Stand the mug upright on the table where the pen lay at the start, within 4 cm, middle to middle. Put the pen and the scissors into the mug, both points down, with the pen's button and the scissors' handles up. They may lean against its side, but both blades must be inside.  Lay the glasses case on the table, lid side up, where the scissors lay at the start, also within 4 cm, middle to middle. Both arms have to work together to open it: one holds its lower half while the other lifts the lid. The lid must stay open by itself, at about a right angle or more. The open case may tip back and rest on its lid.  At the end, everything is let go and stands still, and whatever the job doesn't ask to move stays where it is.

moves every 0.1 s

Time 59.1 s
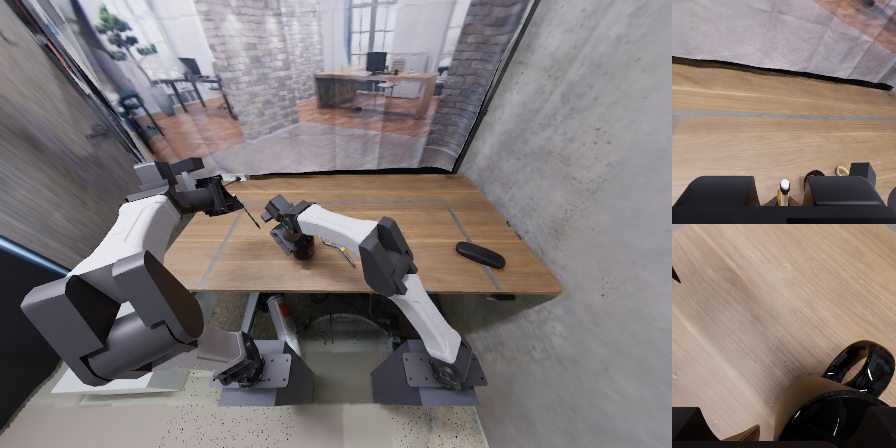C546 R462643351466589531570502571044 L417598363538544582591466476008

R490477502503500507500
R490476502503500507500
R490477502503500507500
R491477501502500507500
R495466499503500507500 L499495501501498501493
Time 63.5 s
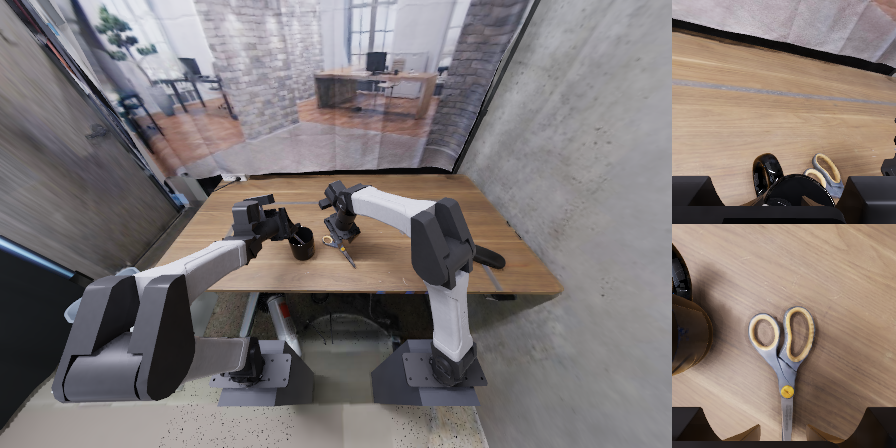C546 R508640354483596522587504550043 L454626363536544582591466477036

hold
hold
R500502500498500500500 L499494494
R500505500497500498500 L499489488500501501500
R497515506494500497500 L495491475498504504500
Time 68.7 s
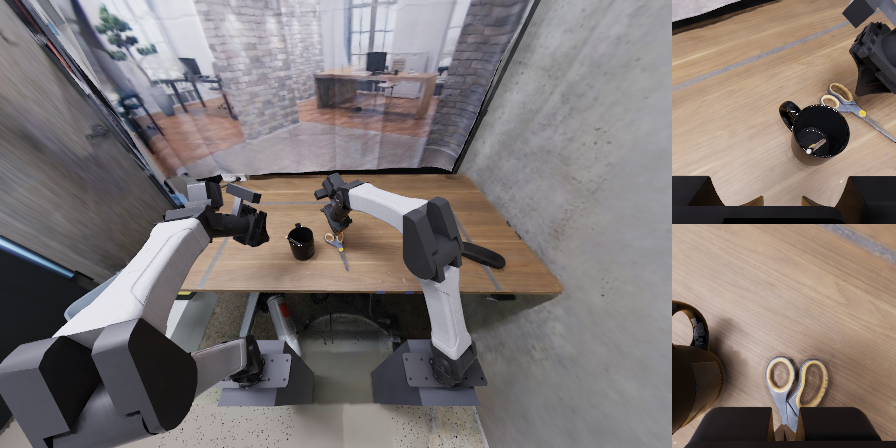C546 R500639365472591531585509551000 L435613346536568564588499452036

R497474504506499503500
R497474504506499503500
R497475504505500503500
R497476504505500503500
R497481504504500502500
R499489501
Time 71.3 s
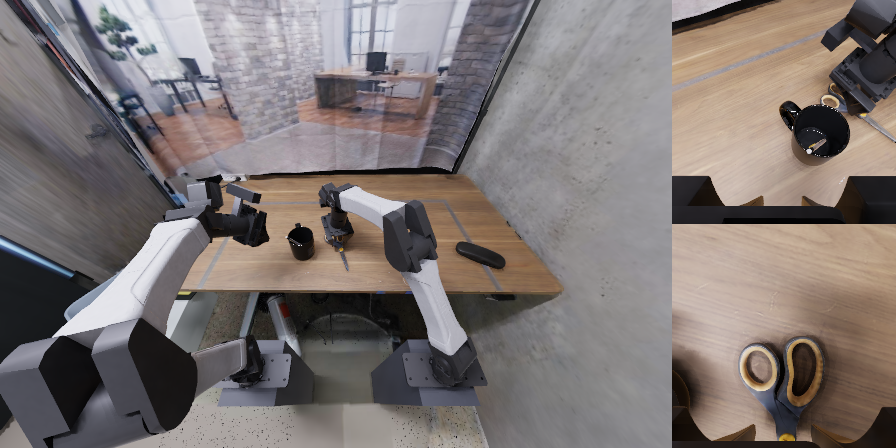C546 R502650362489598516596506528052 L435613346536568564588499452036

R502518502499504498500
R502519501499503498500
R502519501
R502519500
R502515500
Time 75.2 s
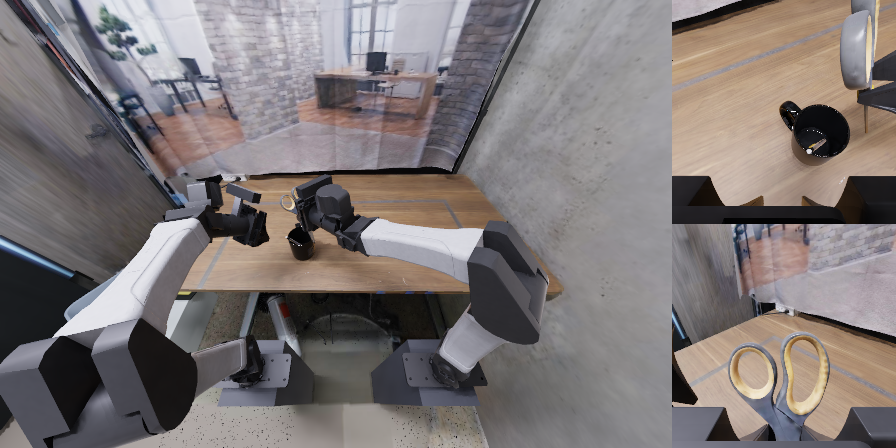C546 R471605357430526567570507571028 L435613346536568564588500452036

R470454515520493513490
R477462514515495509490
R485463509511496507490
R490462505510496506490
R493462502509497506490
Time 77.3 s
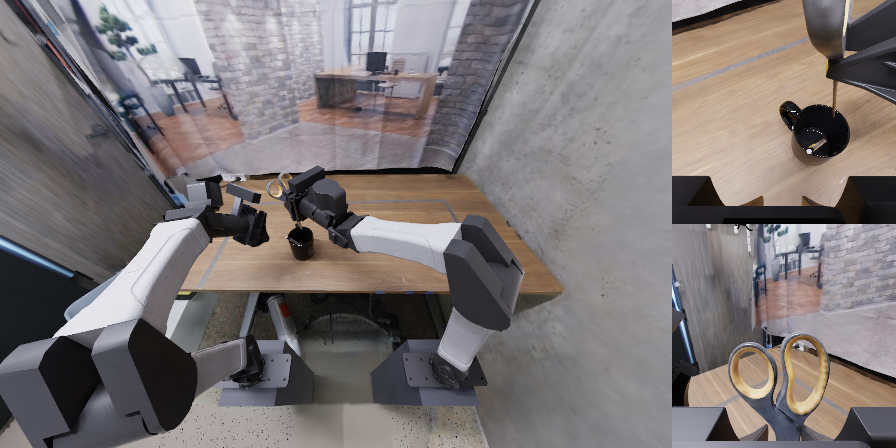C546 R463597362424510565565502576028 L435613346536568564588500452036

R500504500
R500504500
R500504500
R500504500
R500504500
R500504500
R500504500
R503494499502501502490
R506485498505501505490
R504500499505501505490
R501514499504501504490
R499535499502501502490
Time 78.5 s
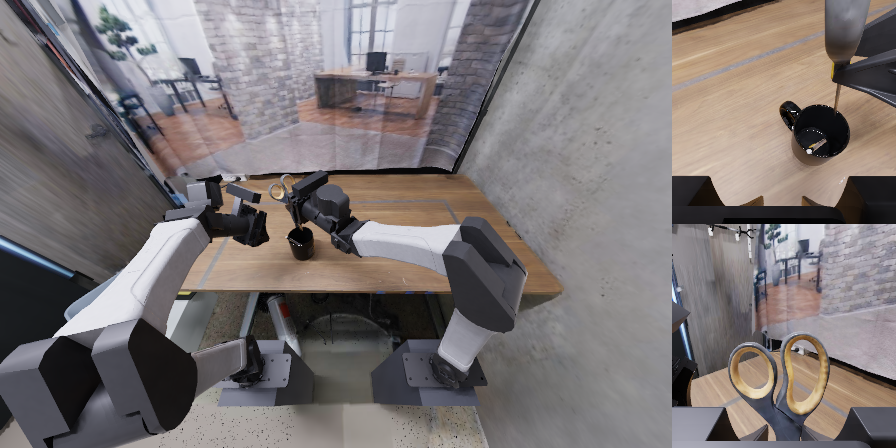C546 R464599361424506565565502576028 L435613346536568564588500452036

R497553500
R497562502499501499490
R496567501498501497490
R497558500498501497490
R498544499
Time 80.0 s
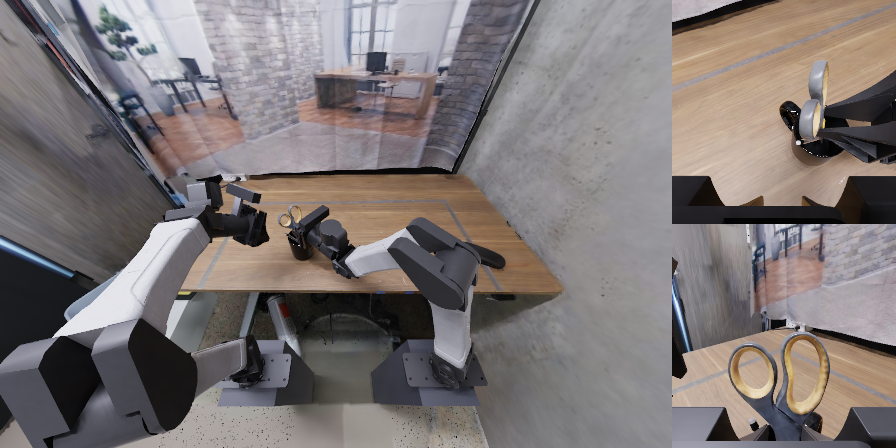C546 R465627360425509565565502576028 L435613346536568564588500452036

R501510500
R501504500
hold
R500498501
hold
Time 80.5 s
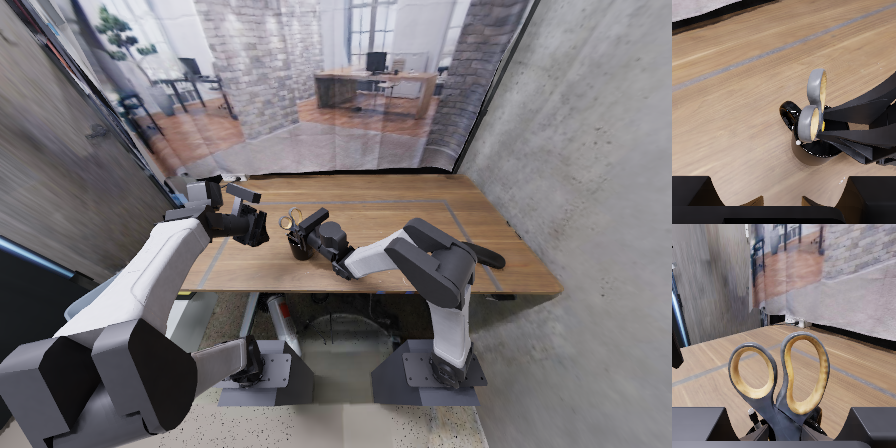C546 R465629360425510565566502575028 L435613346536568564588500452036

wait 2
R499499500500500500529
R499499500500500500529
R499499500500500500528
R500500500500500500507
hold
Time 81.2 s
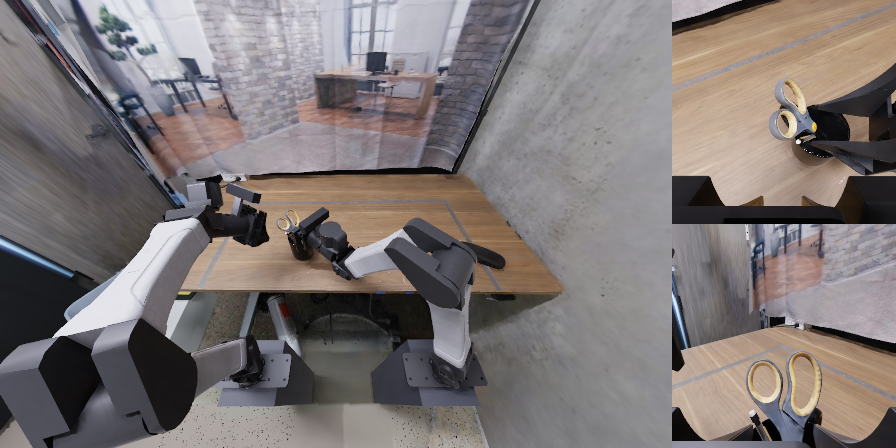C546 R465628360425509565566502575056 L435613346536568564588500452036

R500502500
R500502500
R500502500
hold
R505488497501500501500 L500495500502500500500
R510474493503500504500 L499490500503500500500
R520475484502500503500 L499492499501497500500
R528476476502501502500 L499495499499494500500
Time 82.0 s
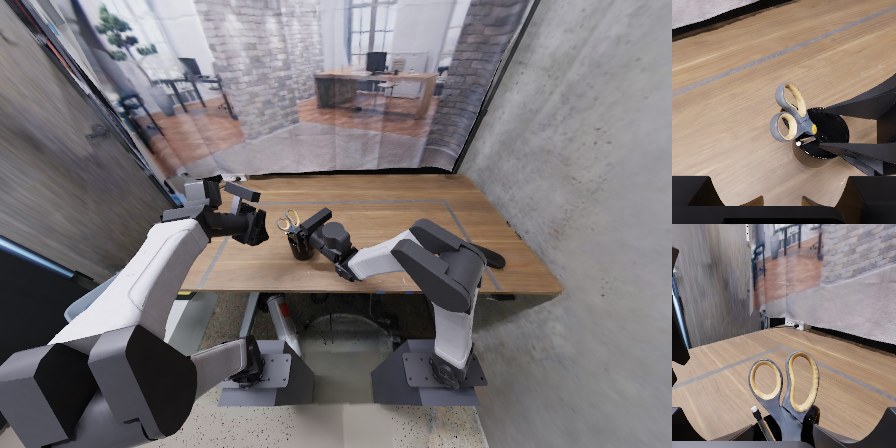C546 R468626357425509566566502575056 L435611346535567566588501453036

R539488471500502496500 L506503498492488499500
R547503468498503490500 L513510498487483499500
R559515471496505482500 L530513501483478499500
R569524475494507475500 L539517503480473499500
R580525482493509470500 L548520504482470500500
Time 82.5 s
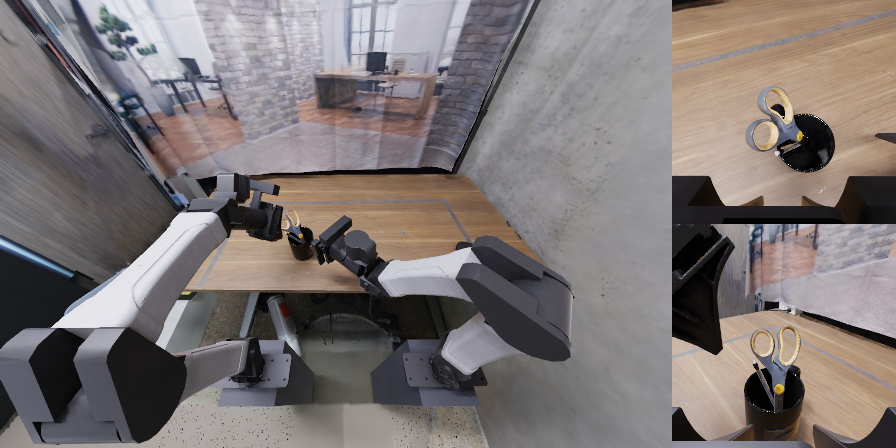C546 R487625345430521568568493573056 L448612346525576560594495467036

R589526488492511466500 L551520503485468502500
R594527490490511464500 L546517502490470504500
R594530488487510463500 L541513503494473504500
R594534485483507464500 L526510503497477504500
R593535482481505466500 L516508503499482504500
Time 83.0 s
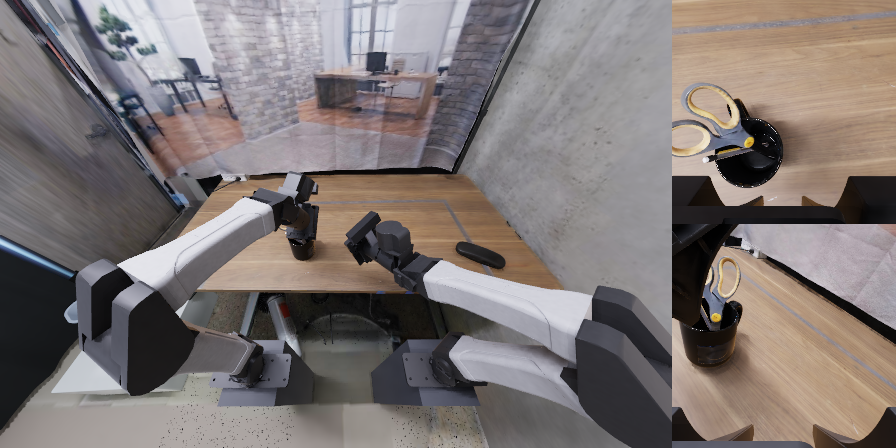C546 R523627344455548575573471562056 L471616346509582556599496489036

R590530482479503470500 L503507502499487503500
R584521482479500474500 L498506501499491502500
R580515484479498479500 L496506501498494502500
R578513483478496483500 L497506500498497502500
R577514482477495487500 L498506500498498502500
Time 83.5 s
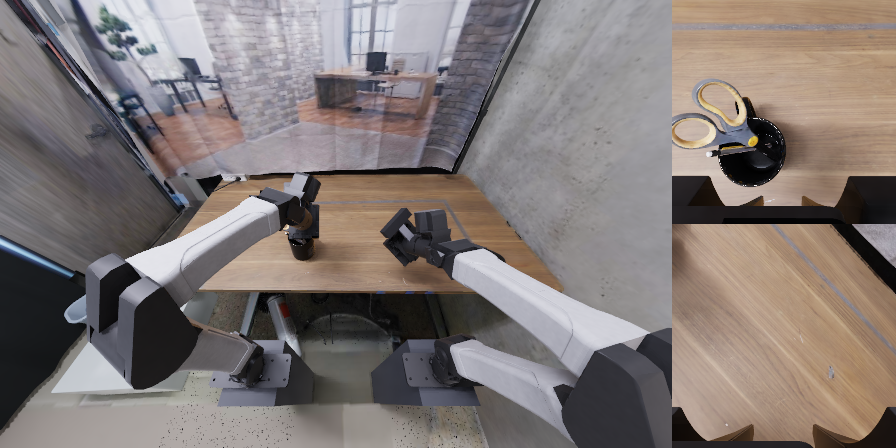C546 R560631342481575564570465562056 L471616346503582558600498498036

R574516482476494491500 L499507500498499502500
R571517482475493495500 L500506500
R569515482476493499500 L500504500
R567512484479493503500
R566509485481493506500
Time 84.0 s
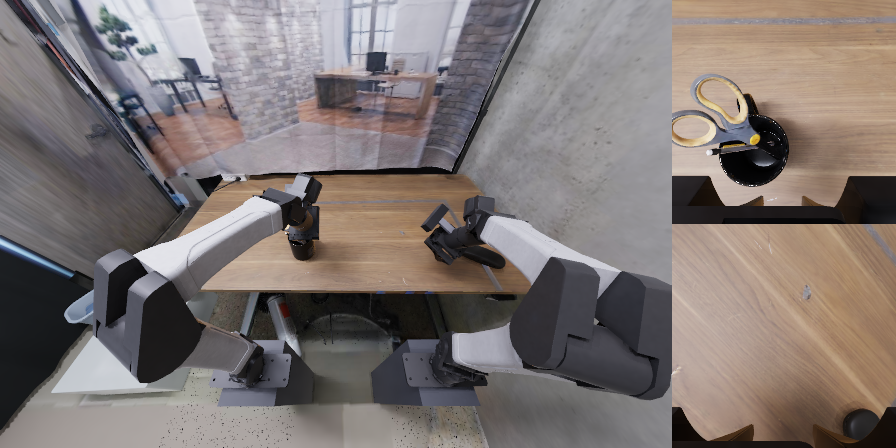C546 R592635339488590542571478567056 L470617346501583556600499499036

R565508486483494510500
R564506487485495513500
R565504490489496514500
R565502492492498514500
R556499496496498512500
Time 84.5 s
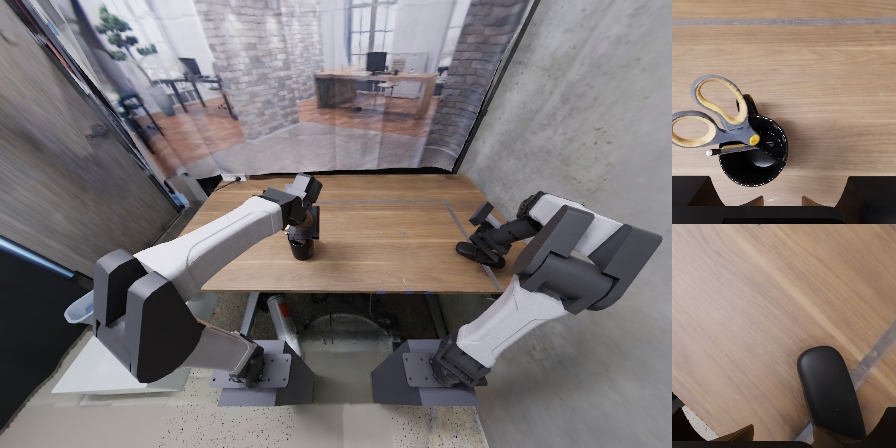C546 R629637338478594525574499567056 L470617346501583556600499499036

R547497498498499509500
R525496498499498507500
R510496497500498506500
R497498497500498506500
R494499497500499506500
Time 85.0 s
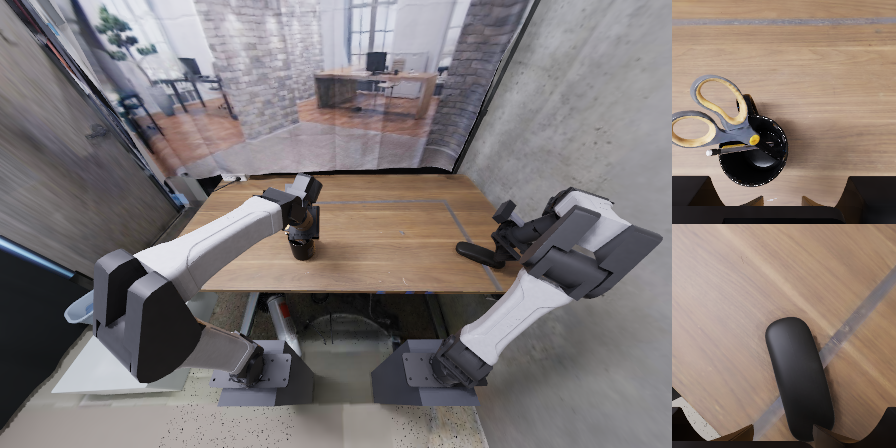C546 R641636338474593525573503568056 L470617346501583556600499499036

R494500499500500505500
R496501500500500504500
R497501500501500503500
R498501501
hold
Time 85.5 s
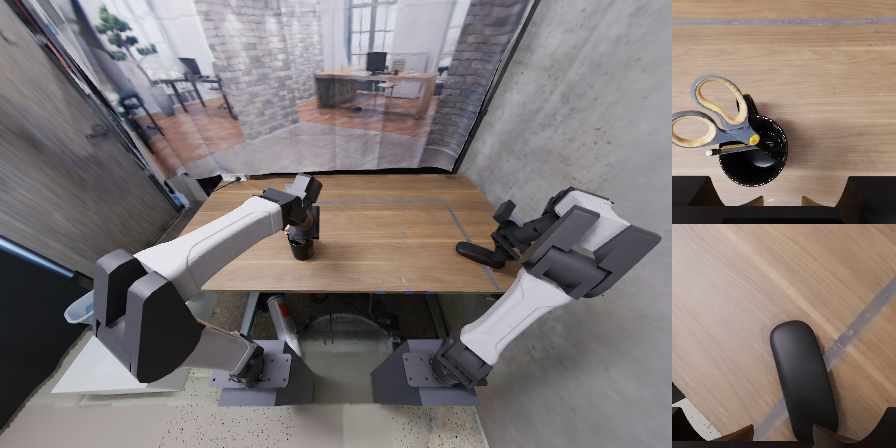C546 R640636338471593524573504569056 L470617346501583556600499499036

hold
hold
hold
hold
hold
hold
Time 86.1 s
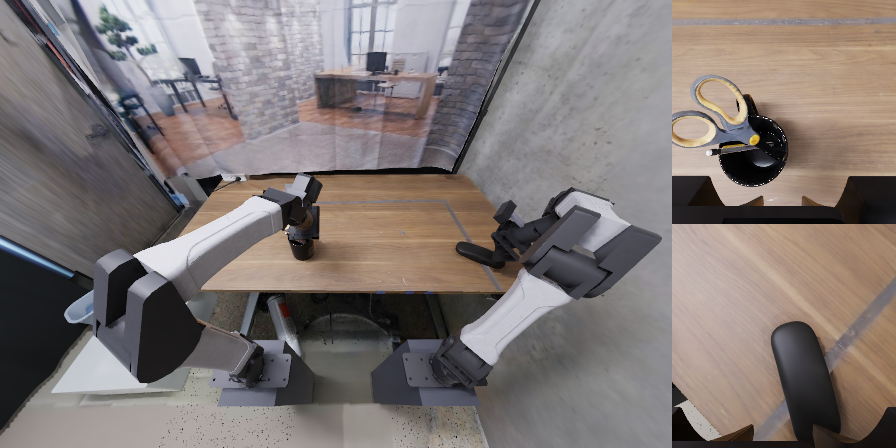C546 R639637338470592525573505568056 L470617346501583556600499499036

R501499501498497497519 L503500508501500499500
R501499503496493495519 L505499516503501498500
R499506515494487493508 L505507527503501498500
R498514524492482491500 L504515534503501498500
R495522531493480491500 L502525536
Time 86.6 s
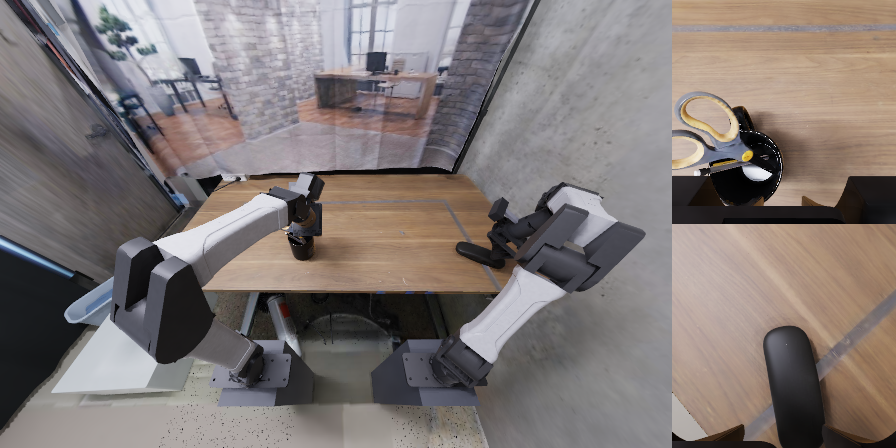C546 R640638344473594519565503576073 L472620352502582557600499499036

R495526530493482492500 L500530535501500499500
R499524517494488494500 L501529526
R503521507496493495500 L501529518500501499500
R504515499497497496500 L500523510
R504513497498498496500 L498522504499501500500
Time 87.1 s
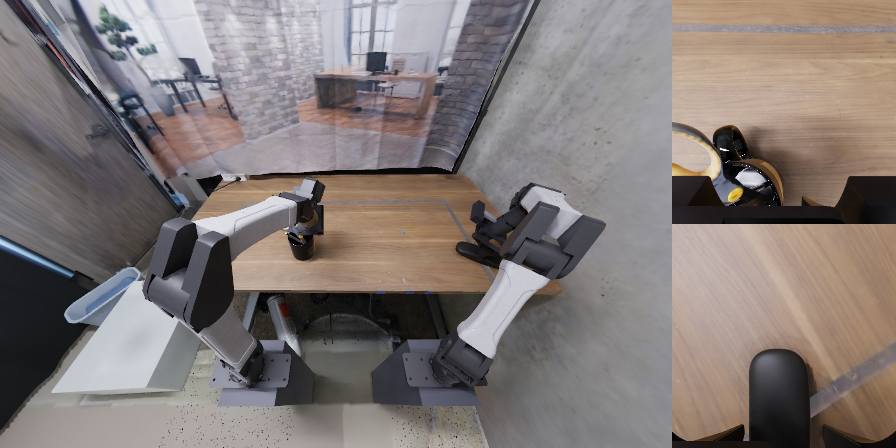C546 R638645352474596511554505584073 L472629361502582558600498499036

R502511496498499497500 L497519500
R501510496498499498500 L497515499
R501505497 L496512499
R501504498 L496512498
R501504497 L496512497
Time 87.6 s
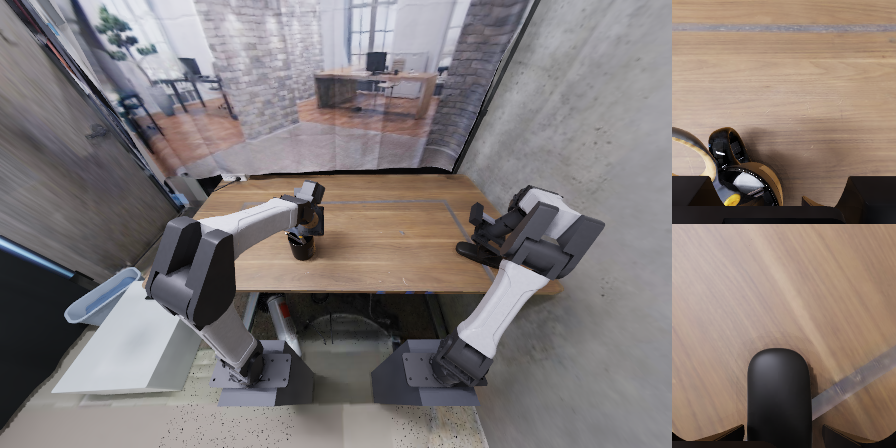C546 R638648352475596511553504585073 L472632361502581558600498499036

R500504497 L496511496497501501500
R500503497 L498507498
L500502499
R501498500
R501497501
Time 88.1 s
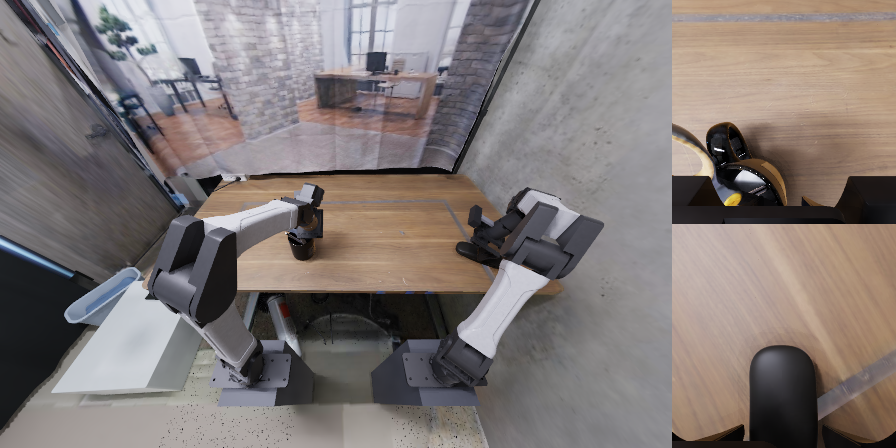C546 R639649351476597509553506585073 L472634361502583556600499498036

R500497501
R500497501
R500497501
R500497500
R500497501
R500497500
R500497501500500500460 L500499500500499500464
R500497500500500500460 L500499500500499500464
R500497501500500500460 L500499500500500500479
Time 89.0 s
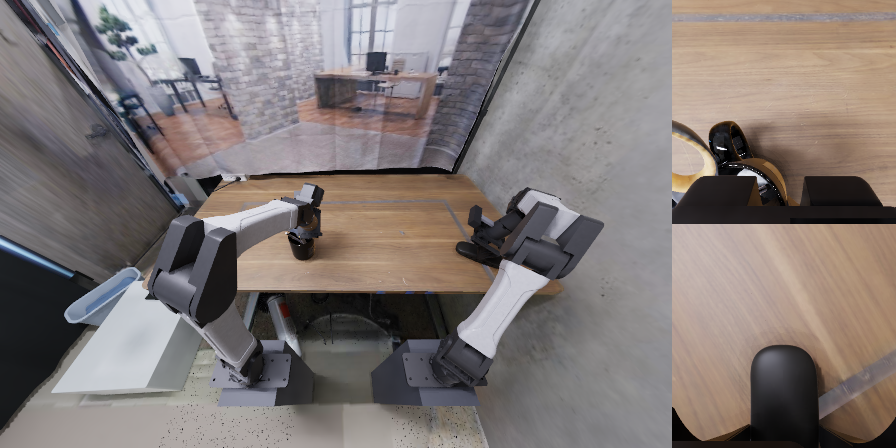C546 R639649350476597509553506585060 L472634361502583556600499498006

R501497501500500500460 L500499500500500500495
R501497501500500500460 L500499500500500500495
R501498501500500500460 L500499500500500500495
R499483501503503498490 L501486502502501499495
R497467502505506496490 L502474505505501498495
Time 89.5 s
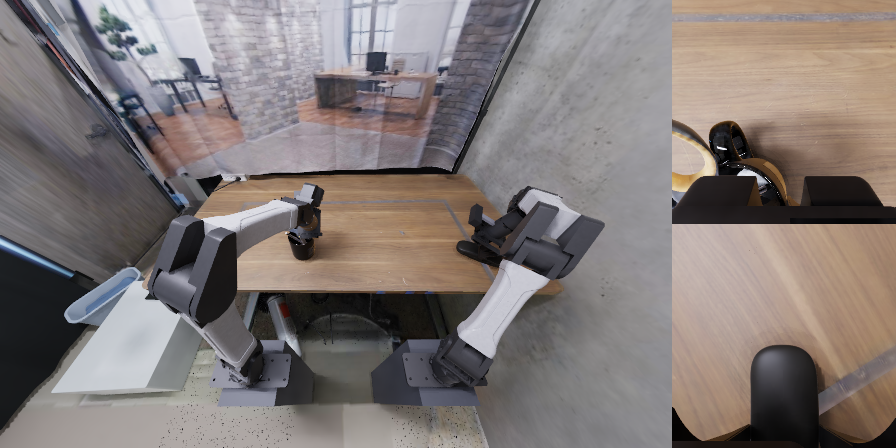C546 R639647351476597510554505584060 L472634361502583556600499498006

R483462504505511496490 L497467514505502498495
R468462506504515497490 L493461524506503498495
R443476507500518499490 L481460541507502499495
R426492507497521502490 L472463556509501500495
R417503506494525502490 L465471563509501501495
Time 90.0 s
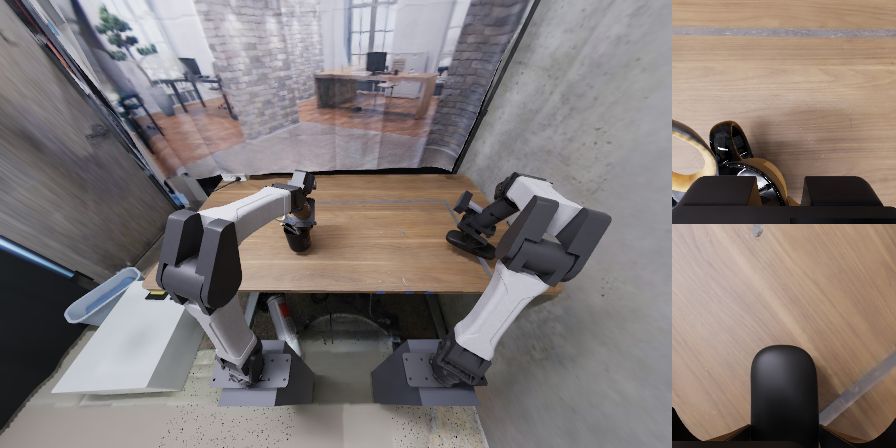C546 R620636352481597513565502576060 L466628369504584554600496499006

R417505506493528501490 L461477562507502502495
R420503508494530498490 L461479561507502503495
R421502508496531497490 L462477562508503502495
R421502507497532497490 L465474562511503502495
R421502506498533497490 L466471563513503502495
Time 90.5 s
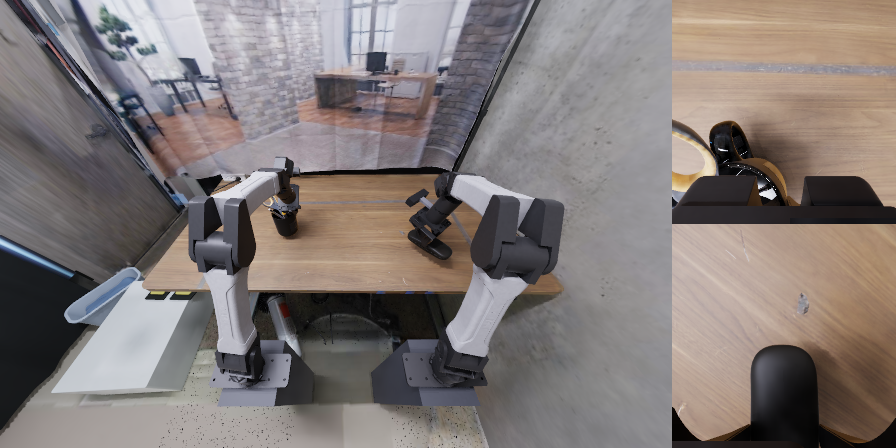C546 R583637355486599508582507557060 L450630391503585553600497500006

R422505506499534497490 L472474555513502502495
R421508505499534496490 L477477548513502502495
R421510505500534497490 L486482534511502502495
R421512507501534497490 L492486524510502502495
R421512511504533499490 L496484518509502502495
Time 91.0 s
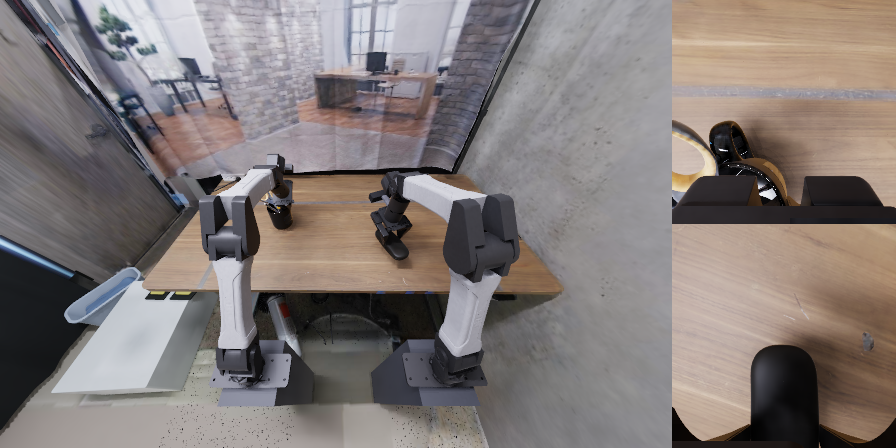C546 R547637356494599511595502531060 L443633401503583555600496500006

R421512512505533500490 L497482517510502502495
R421510512507532501490 L496492511506501502495
R420509513508530502490 L495504505502501503495
R425512512507526503490 L496503505502501503495
R430516510506522504490 L496503505502500503495
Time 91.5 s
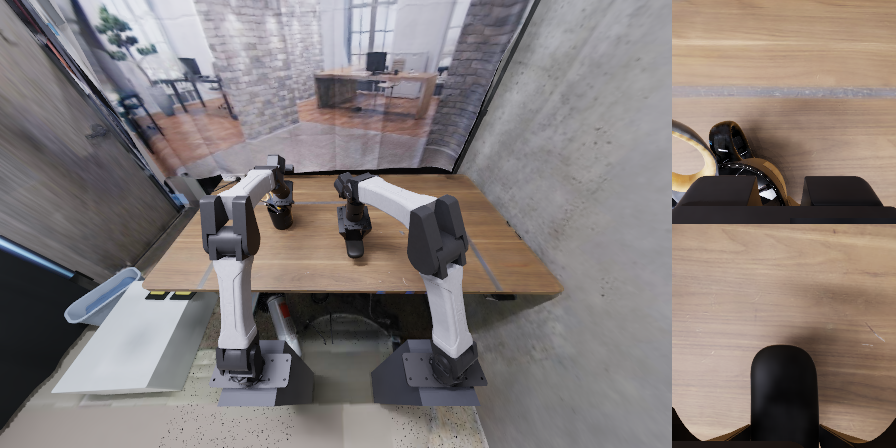C546 R512638360495597523600504505060 L443634401504584555600497499006

R446522508504517503490 L495502505
R459526507502513501490 L495502505
R475527505500510500490 L495502505
R485527505500507499490 L495502505
R495523503499505499490 L496502505
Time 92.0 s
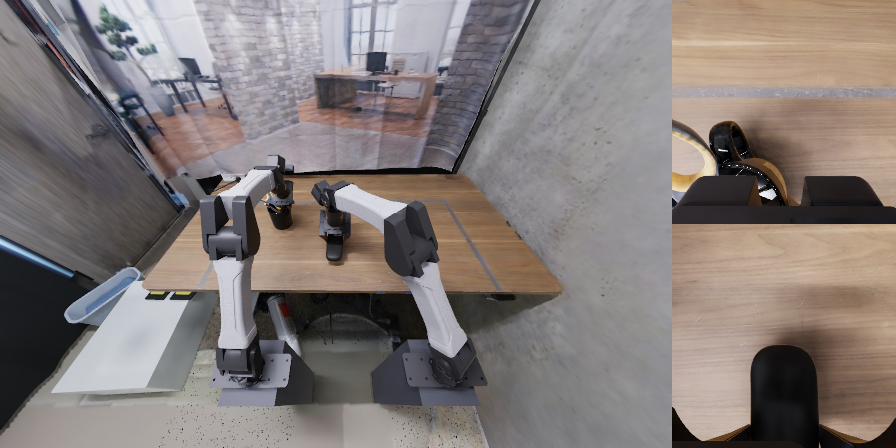C546 R497644361496596526600506495060 L443634401503583555600497498006

R498520503499504499490 L496502504
R499517503500503499490 L497502503
R499517503 L497502502
R500518502 L498501501
R502519500498502498490
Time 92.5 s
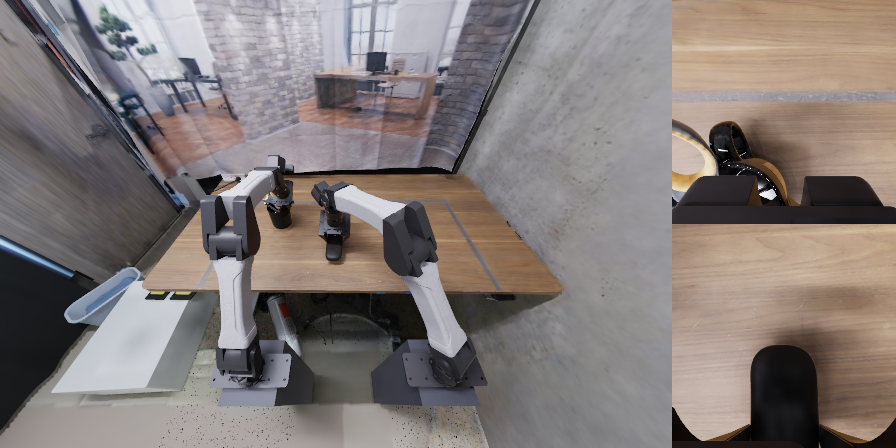C546 R496645362496596528600506494060 L442634402502582557600499499006

R502519500497502498490
R502519499497502498490
R502519499497502498490
R501517499498502498490
R501516499498502499490
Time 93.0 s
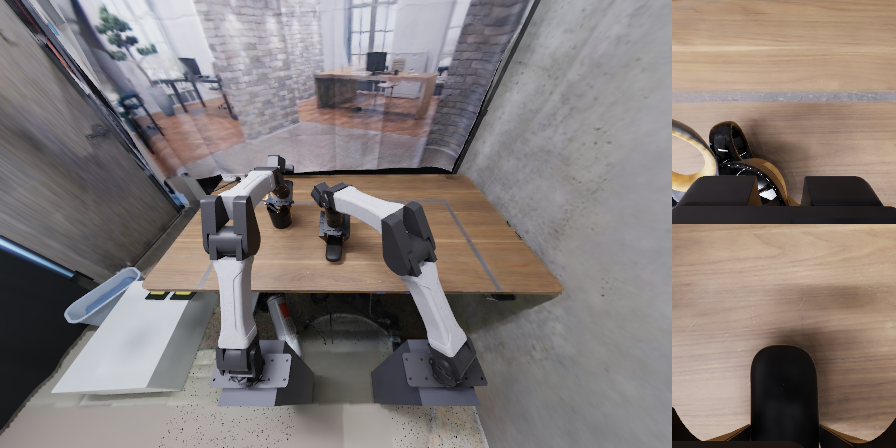C546 R496646362497596527600505493060 L442634402502582557600499499006

R501514499
R501510499
R500506499
R500502500
hold
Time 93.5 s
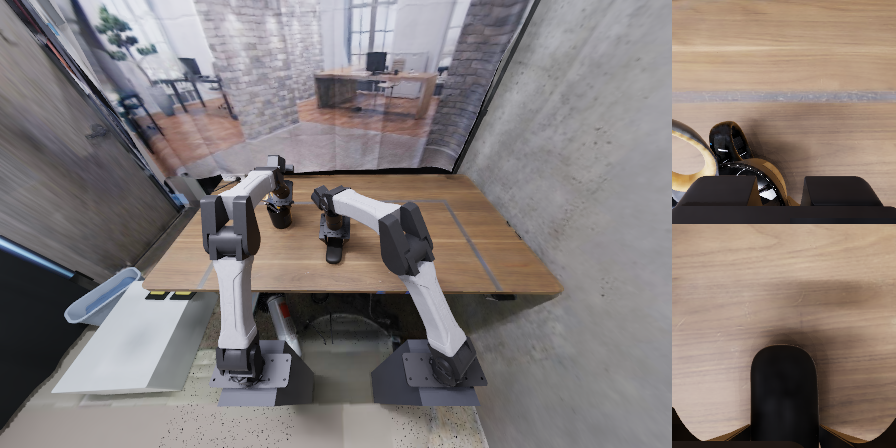C546 R497649361498597525600505492060 L442634402502582557600499499006

hold
L500501499499500499540
L500501499499500499540
L500500499499500499535
L503497499500501499513
L504494499
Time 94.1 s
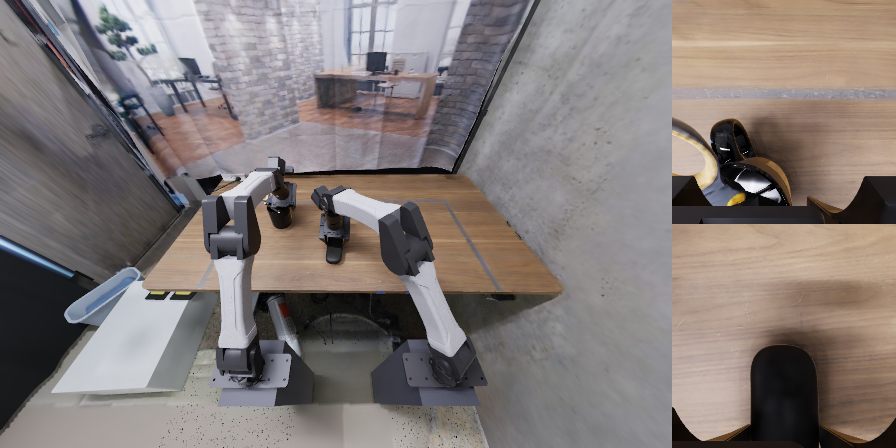C546 R497649361498597525600505492060 L441636402500583555600500500047

L504494500
L504494499
L504494499
L504479496502501499500
L504464492503501498500
L503445490507501499500
L503429490511501499500
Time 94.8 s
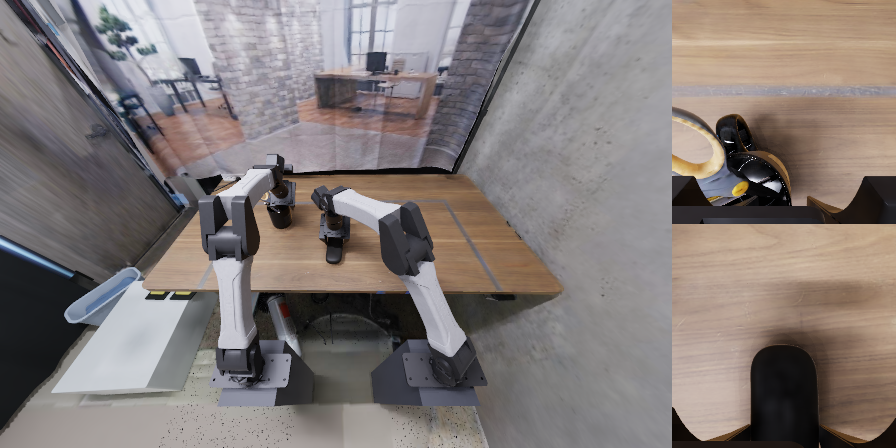C546 R497649361498597525600505492060 L441630400501583555600500499046

L505426488514500499500
L506434485515500499500
L509459474514500499500
L512485464512500499500
L518506455511500500500
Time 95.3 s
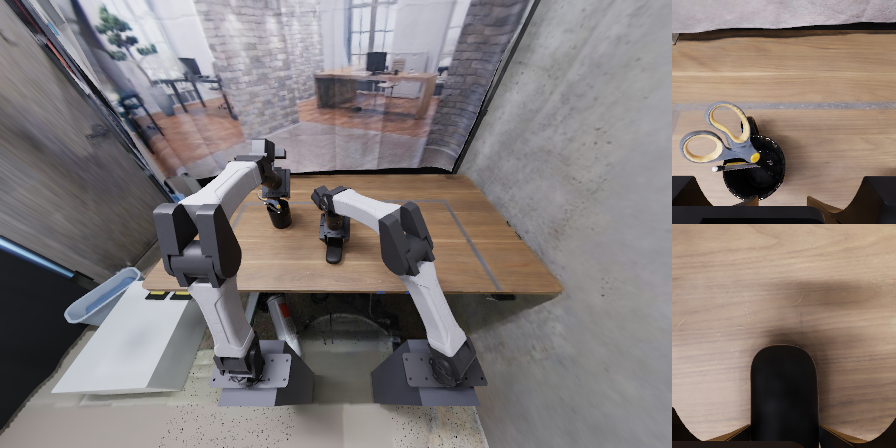C546 R497649361498597525600505492060 L443613388502574567600499498046

L521512454513500500500
L522513450517499500500
L521511448520498499500
L520511447522497498500
L519512448522496497500
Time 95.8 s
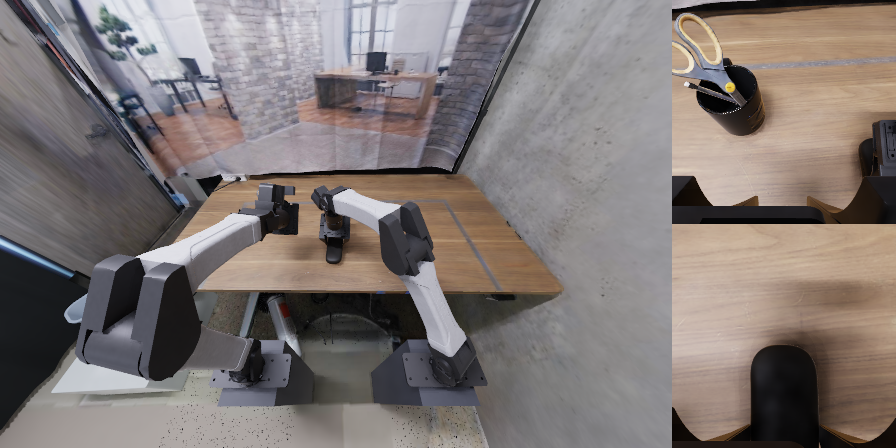C546 R497649361498597525600505492060 L452625359503567574600502494046

L520513452522495495500
L521515455521494494500
L529514466521494493500
L536514476521494492500
L545515489518494492500
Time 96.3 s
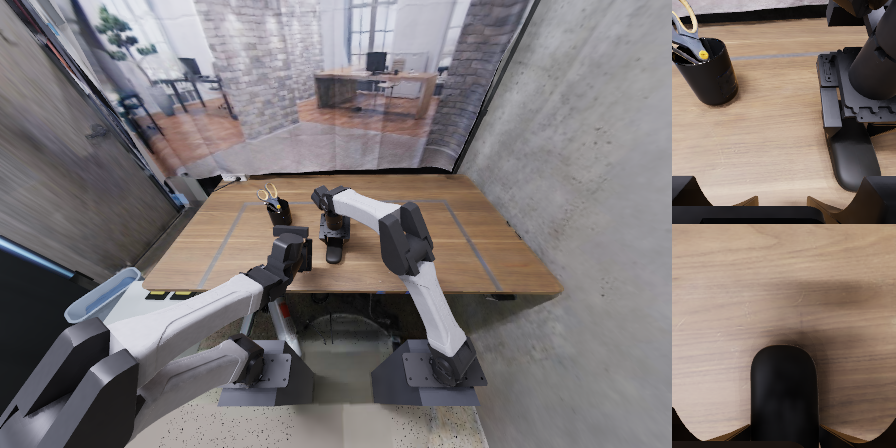C546 R497649361498597525600505492060 L466636339508552585600501490046

L549517496516494492500
L550519501514494494500
L548520501513495495500
L537514501511495495500
L529506503510495494500
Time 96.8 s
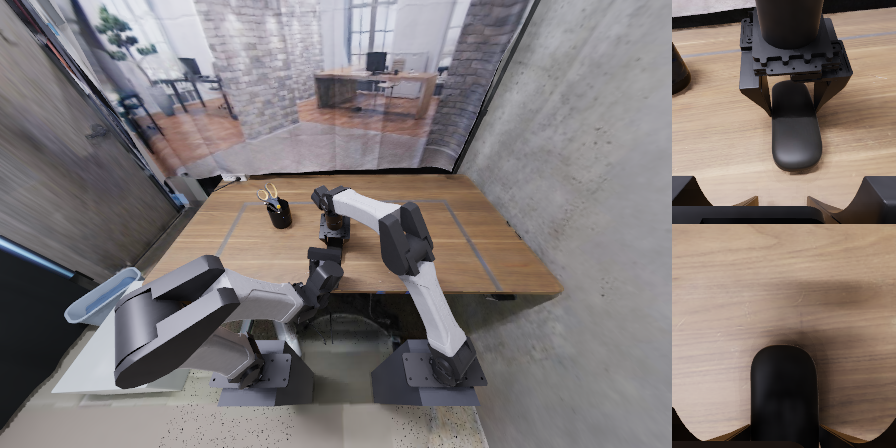C546 R497649361498597525600505492060 L485650335510545589599505486046

L518494507510494493500
L513489509509495492500
L506489507506495494500
L503493504504497495500
L502495502503498496500
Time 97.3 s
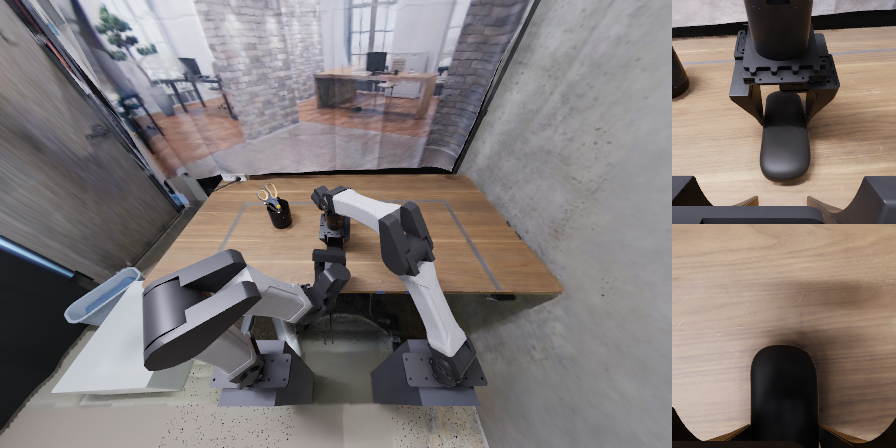C546 R497649361498597525600505492060 L489649337509539592599502490046

L501497501502498497500
L501498500502498497500
L501499500502498498500
hold
hold
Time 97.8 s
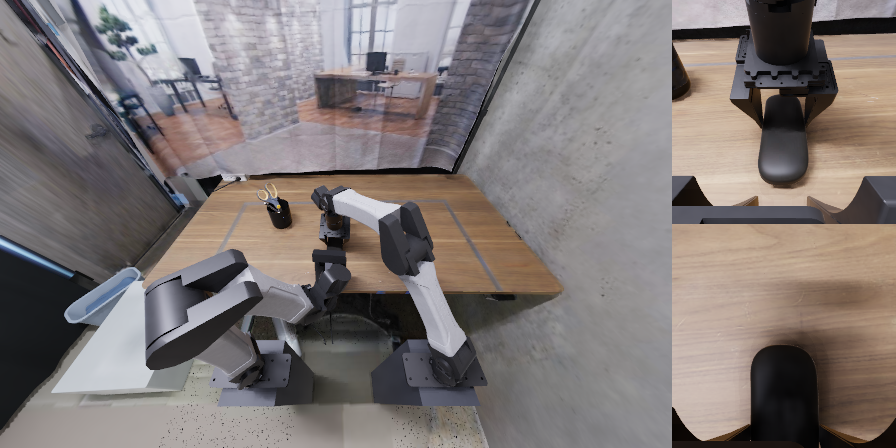C546 R497649361498597525600505492060 L490648337508537592600500491046

hold
hold
L499502499
L498502499
L498502499
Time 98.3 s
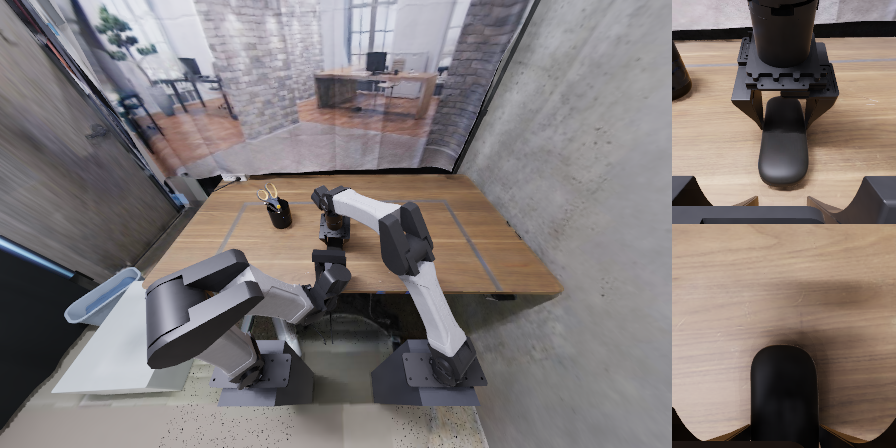C546 R497649361498597525600505492060 L490648337508536593600499492046

L504494504504500497528
L509486509509500493528
L508492511511500494516
L504500511512499497500
L500511511510499501500
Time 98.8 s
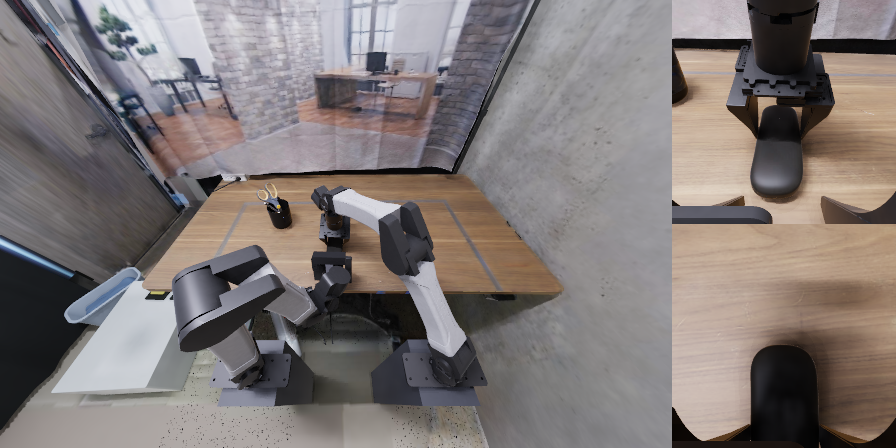C546 R497649361498597525600505492060 L491649340509529595600496492073

L498514511509500503500
L499508514507500502500
L500502517507500500500
L500496520505499499500
L501497520503499499500
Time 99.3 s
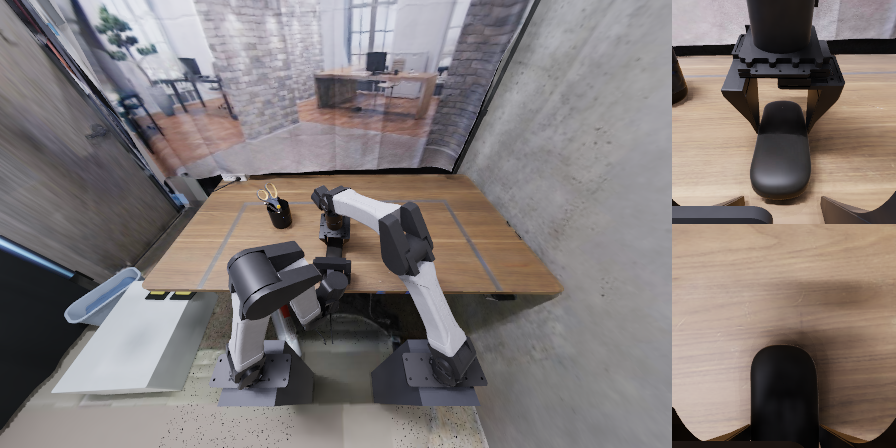C546 R497649361498597525600505492060 L491655343507523597600499493073

L502498517
L503499512
L504499508
L504499506
L504499505
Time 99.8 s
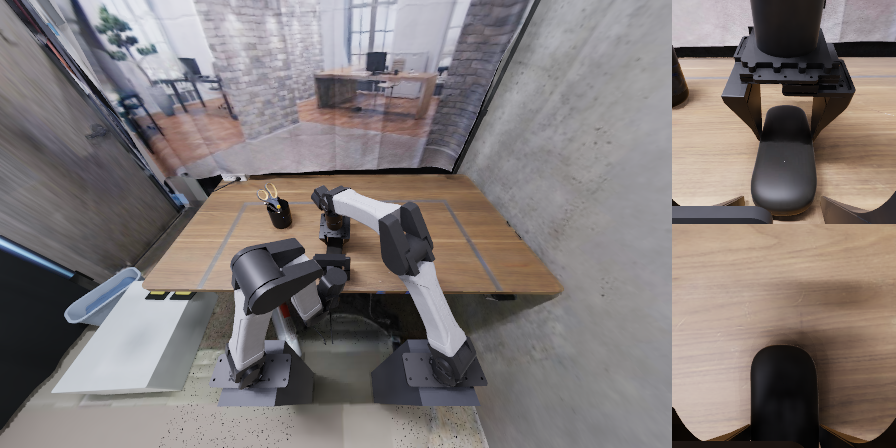C546 R497649361498597525600505492060 L490655346506522597600498494073

L504499505
L504499505
L504499505
L503499504
L501500502
hold
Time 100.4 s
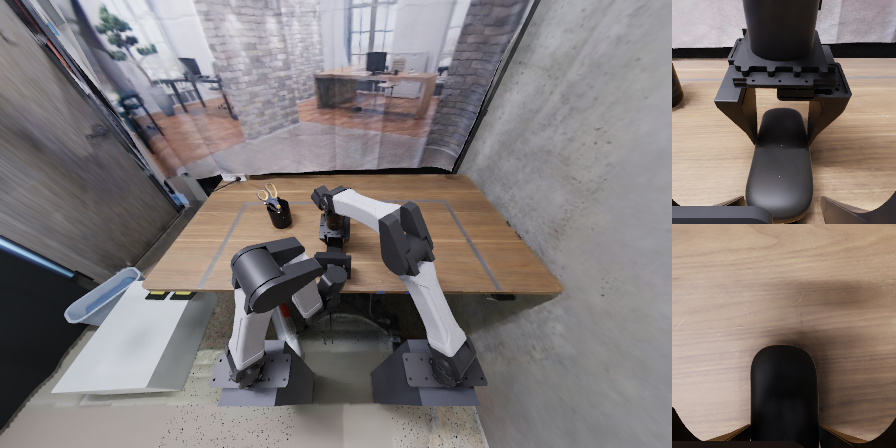C546 R497649361498597525600505492060 L491654347507522597600498493073

hold
hold
hold
L500500499500500501495
L500500499500500501495
L499500499500500501493
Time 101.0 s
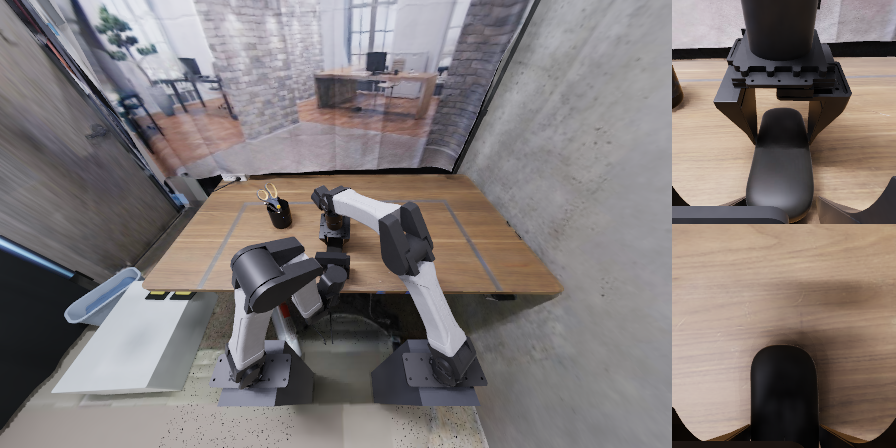C546 R497649361498597525600505492060 L491654347507522597600499493065

L500500499500500500493
L500500499500500500493
L502500499500501499493
L502500499500501499495
L501500500500500499495
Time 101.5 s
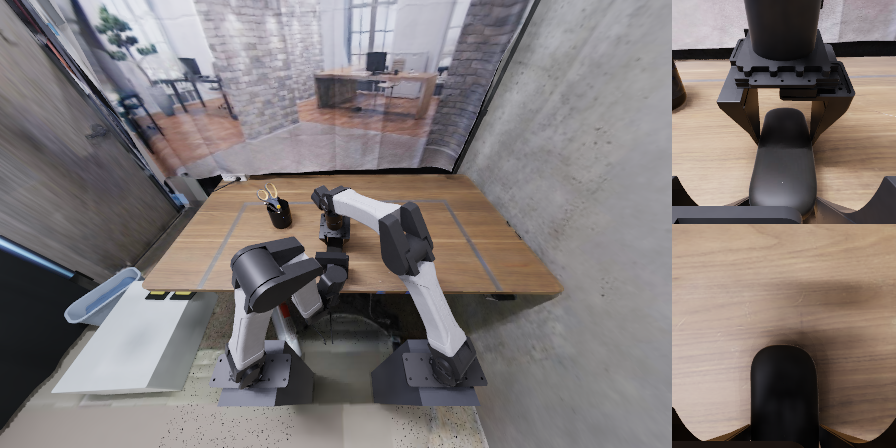C546 R497649361498597526600505492060 L491654347506522597600500494058

R496494504502500503490 L501500500500500499507
R493488508504500506490
R489487509505499512490
R485486510506498518490
R486484511506497525490
R486483510506497530490
